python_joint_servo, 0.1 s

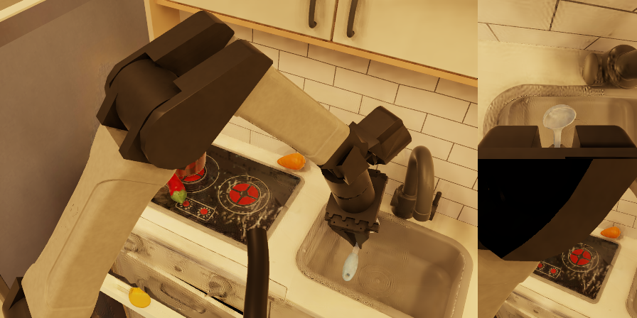R joints -28 127 81 -17 -3 -32, 408 -239 65, 43 -18 -89, 2 -98 21, 6. Camera -87 -303 667, 64 37 -67, 50 -87 0
arm.servo_j([-0.497, 2.210, 1.417, -0.295, -0.045, -0.555])
arm.gripper.move(0.006)

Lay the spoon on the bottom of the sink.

arm.servo_j([-0.508, 2.294, 1.396, -0.214, 0.018, -0.541])
arm.gripper.move(0.000)
